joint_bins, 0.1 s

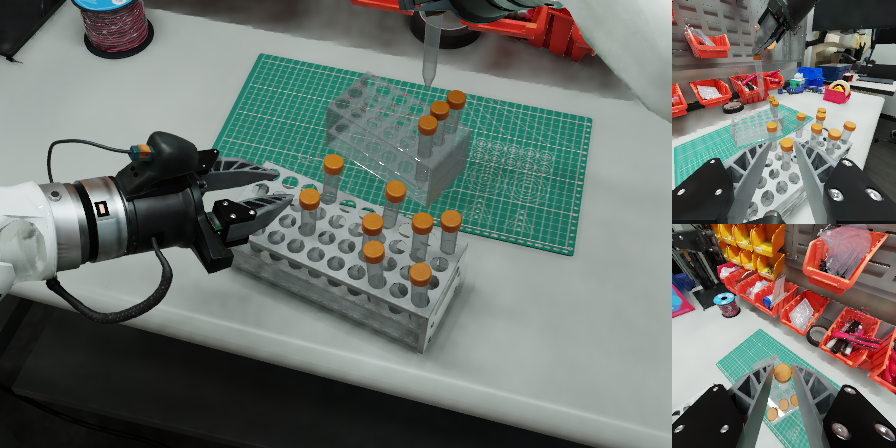R joints 29 -76 -24 -57 122 45 -2, 674 41 252, 59 43 -68, 58 -81 0, 20. L joints 34 0 -25 -115 -77 7 -24, 484 164 152, 61 -72 -33, -77 -64 -1, 27. Camera 13 0 765, 58 13 -80, 21 -98 0

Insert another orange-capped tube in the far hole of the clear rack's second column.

126 129 127 126 128 125 126 44 131 126 131 130 130 124 129 86
